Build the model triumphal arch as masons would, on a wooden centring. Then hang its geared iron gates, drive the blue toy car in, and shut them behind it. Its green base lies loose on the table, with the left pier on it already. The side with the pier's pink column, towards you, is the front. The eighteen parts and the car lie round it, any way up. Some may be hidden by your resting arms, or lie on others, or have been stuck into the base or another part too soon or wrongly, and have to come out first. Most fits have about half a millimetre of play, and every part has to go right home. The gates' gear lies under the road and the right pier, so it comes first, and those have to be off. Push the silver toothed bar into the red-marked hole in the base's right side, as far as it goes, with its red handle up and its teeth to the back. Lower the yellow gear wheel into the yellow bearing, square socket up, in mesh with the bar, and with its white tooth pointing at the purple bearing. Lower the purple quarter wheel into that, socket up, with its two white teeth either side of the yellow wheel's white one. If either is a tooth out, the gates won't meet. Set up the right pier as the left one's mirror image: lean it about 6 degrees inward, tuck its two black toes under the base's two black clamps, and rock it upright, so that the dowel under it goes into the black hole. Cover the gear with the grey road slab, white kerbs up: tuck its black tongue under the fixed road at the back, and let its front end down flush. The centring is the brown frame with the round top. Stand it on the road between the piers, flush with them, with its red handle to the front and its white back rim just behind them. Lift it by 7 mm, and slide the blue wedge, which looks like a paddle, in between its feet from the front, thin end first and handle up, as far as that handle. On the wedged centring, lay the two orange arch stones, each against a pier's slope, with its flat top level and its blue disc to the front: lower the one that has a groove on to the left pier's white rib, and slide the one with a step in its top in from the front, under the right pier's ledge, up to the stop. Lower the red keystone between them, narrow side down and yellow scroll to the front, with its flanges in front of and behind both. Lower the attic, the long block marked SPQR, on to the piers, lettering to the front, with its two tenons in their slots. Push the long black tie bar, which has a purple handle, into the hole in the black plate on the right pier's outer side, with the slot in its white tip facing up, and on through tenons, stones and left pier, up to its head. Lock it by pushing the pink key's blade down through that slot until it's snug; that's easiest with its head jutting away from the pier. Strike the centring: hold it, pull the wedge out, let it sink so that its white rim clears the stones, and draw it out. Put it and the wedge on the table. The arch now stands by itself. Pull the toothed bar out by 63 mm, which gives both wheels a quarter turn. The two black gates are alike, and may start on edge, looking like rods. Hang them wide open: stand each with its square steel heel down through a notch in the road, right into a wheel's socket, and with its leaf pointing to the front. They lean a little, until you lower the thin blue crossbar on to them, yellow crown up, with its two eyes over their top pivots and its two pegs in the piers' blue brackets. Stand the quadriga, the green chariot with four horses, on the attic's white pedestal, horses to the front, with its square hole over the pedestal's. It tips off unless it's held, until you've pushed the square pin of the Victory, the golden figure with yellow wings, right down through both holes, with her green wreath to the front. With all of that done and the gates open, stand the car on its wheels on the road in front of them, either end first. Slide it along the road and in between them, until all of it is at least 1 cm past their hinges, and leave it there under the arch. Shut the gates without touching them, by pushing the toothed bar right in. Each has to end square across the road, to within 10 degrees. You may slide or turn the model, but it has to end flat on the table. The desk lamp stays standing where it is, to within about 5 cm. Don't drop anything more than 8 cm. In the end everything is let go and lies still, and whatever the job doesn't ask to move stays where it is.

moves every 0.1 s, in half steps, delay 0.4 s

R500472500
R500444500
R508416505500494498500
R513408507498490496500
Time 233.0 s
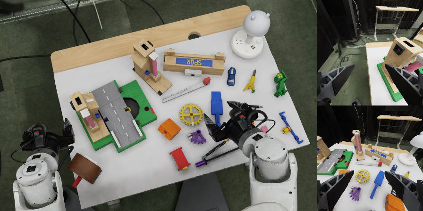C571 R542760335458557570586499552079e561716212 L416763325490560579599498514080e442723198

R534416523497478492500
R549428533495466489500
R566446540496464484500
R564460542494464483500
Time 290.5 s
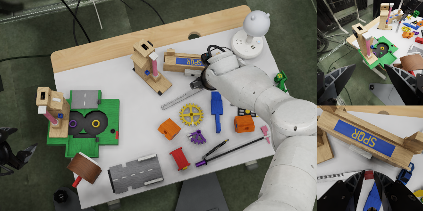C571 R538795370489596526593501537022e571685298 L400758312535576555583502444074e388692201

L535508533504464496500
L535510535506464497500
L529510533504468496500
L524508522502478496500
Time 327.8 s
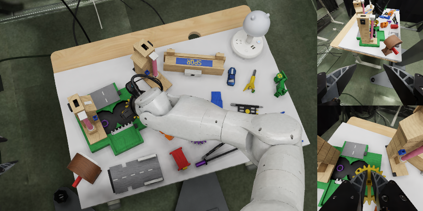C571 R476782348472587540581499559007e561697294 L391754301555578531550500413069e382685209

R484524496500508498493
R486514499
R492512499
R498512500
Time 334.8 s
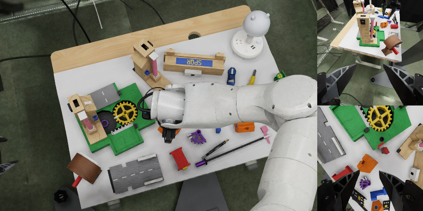C571 R509780328503600509507491599049e566669306 L391754301555578531550500413069e382685209

R524502500499478490500
R518510498497486494500
R512514499498492496500
R512516503500496496500e477496506
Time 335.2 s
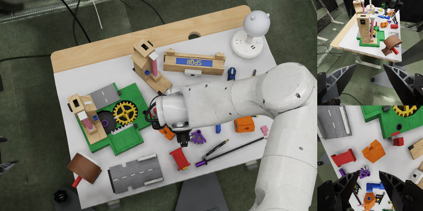C571 R520782325514599506481497598049e561661309 L391754301555578531550500413069e382685209

R508514501500496496500e475496506
R505508507
R503508506500496498500
R508510503
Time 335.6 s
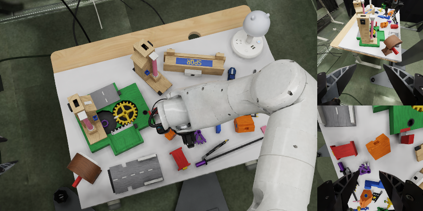C571 R523784324517598505474499597049e559659310 L391754301555578531550500413069e382685209

R508510499498496498500
R506510499
R504504500
Re490494503
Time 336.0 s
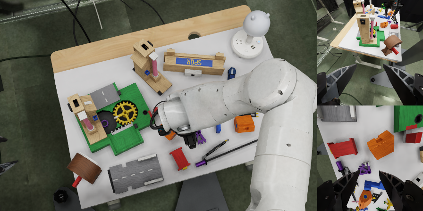C571 R524786325519598506472500596049e556659311 L391754301555578531550500413069e382685209

Re490492503
R499498506
R499498506
R500500504
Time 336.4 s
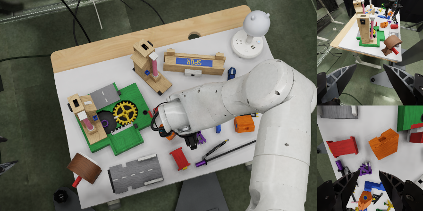C571 R525788324519598505470501595049e555660311 L391754301555578531550500413069e382685209

R500498504
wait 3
R502508504502500500464
R504516504502500500464
R506522501500500498477
R506522501500500498495
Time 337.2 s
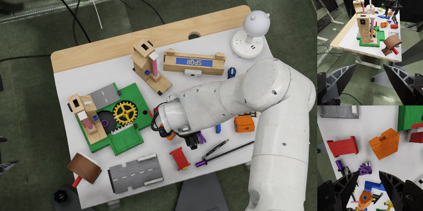C571 R525788324519598505470501595049e554660311 L391754301555578531550500413069e382685209

R504524500
R506524501
R506522501
R506520501
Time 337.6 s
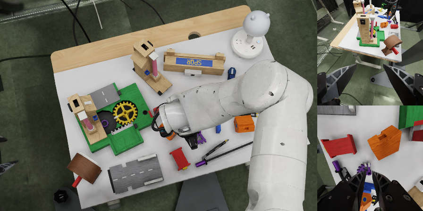C571 R525790325520598506470500595014e553661311 L391754301555578531550500413069e382685209

R504516500
R504514500
R502510500
R502510500
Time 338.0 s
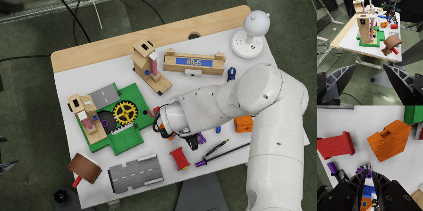C571 R526794325520598506470500596014e552664311 L391754301555578531550500413069e382685209

R502512500
R502512500
R502506500502498500486
R502502500502498500486
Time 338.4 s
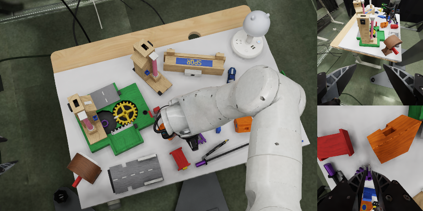C571 R527797325520598506470500596014e551666311 L391754301555578531550500413069e382685209

R502502498500500500493
R502502500500502500493e492496501
R502502500500500500493e492496501
hold
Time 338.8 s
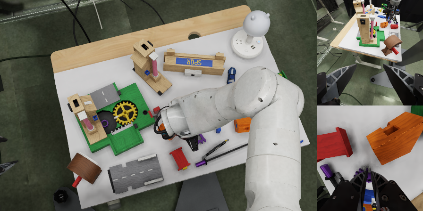C571 R527798325520598507470499595007e551667310 L391754301555578531550500413069e382685209

hold
hold
hold
R502478498
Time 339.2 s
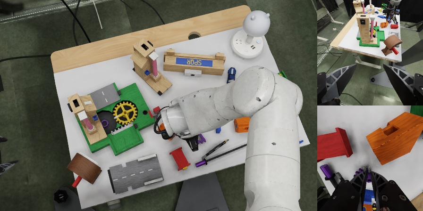C571 R527798325519598507470499595007e550666311 L391754301555578531550500413069e382685209

R502456498
R495444508500510500494
R489442509500520500494
R477454510502528500494
R471468507500536500494
R469478507500538502494
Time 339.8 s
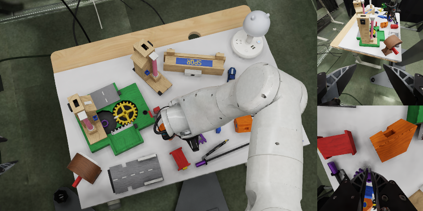C571 R527793325520598506470500596007e552663311 L391754301555578531550500413069e382685209

R471480507502540500494
R473482506500540500494e488500501
R472484503500538502494e484496502
R469480511502536500494
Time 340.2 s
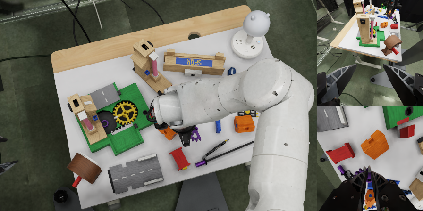C571 R521785326521598502492500600007e553660311 L391754301555578531550500413069e382685209

R465478509500538500494
R469484505500538500494
R472486503500538500494e478496504
R469486505500538500493e471488505
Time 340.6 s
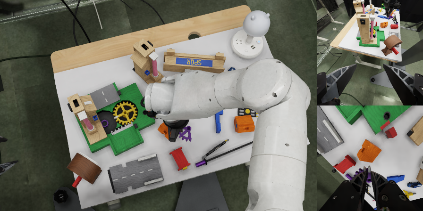C571 R516781327520598496521500598007e552661311 L391754301555578531550500413069e382685209

R465482513502536498493
R465484511502536500493
R465486509502536500493
R467488509502538500493e460476502
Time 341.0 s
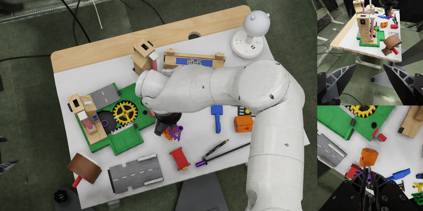C571 R509777327518598490548501588007e550662311 L391754301555578531550500413069e382685209

R467488511502538500493e458474502
R466486515504536498493
R465488513502536500493
R467492509500536500493
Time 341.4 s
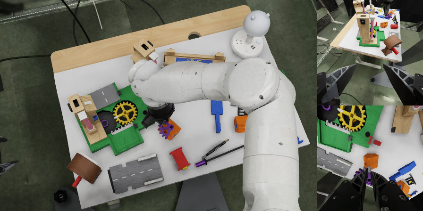C571 R503775328515598485571500571007e545660312 L391754301555578531550500413069e382685209

R469494509502536500493
R469498507502536500494
R469498507500538500493e504530498
R467500507500538500494e525558494
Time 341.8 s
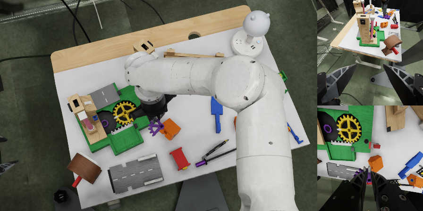C571 R495772329509598482589500545007e539657312 L391754301555578531550500413069e382685209

R472508499498540500494
R476516496496542500493
R474514496498540500493
R474516498498540502493
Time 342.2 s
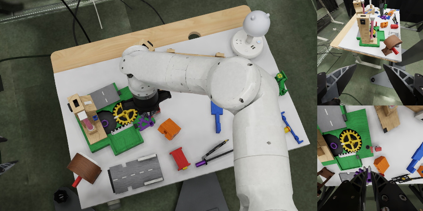C571 R489770331505598482597499524007e538660312 L391754301555578531550500413069e382685209

R474514500498540502493e503548486
R474516500498540500493
R474518498496538500493
R470516499498538500493
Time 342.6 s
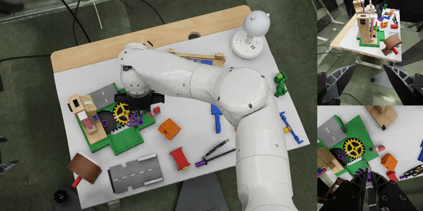C571 R481772332499598481600500492007e541672310 L391754301555578531550500413069e382685209

R468514501500538500493e492544483
R468518497498538500493e490548479
R469524491496538502493
R471524493498538500493
